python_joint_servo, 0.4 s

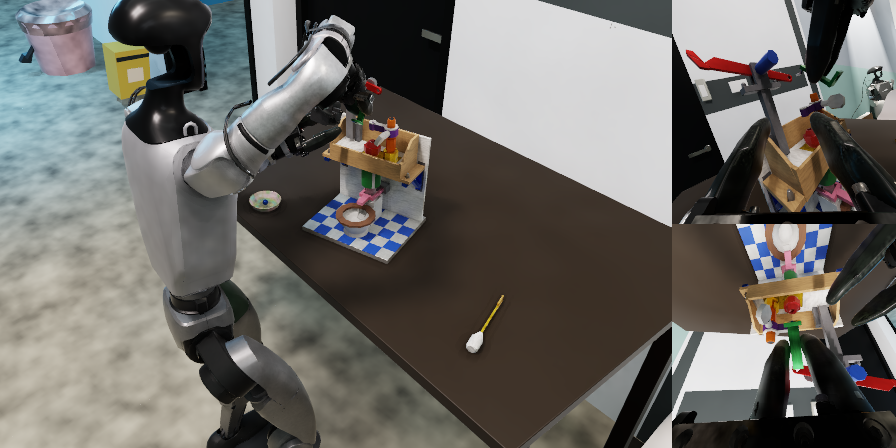R joints -133 -49 107 10 -18 -48 38, 340 -32 287, 55 16 -82, -36 93 -6, 11. L joints -18 45 -42 -21 -13 -10 30, 320 40 235, 82 -42 38, -34 -90 -27, 43. Camera -293 -829 783, 47 65 -60, 81 -58 0
right.servo_j([-2.328, -0.863, 1.861, 0.173, -0.312, -0.831, 0.662])
right.gripper.move(0.011)
left.servo_j([-0.322, 0.781, -0.731, -0.361, -0.228, -0.173, 0.520])
left.gripper.move(0.043)

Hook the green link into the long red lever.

right.servo_j([-2.318, -0.851, 1.852, 0.219, -0.330, -0.833, 0.636])
right.gripper.move(0.000)
left.servo_j([-0.325, 0.786, -0.721, -0.371, -0.229, -0.166, 0.520])
left.gripper.move(0.044)
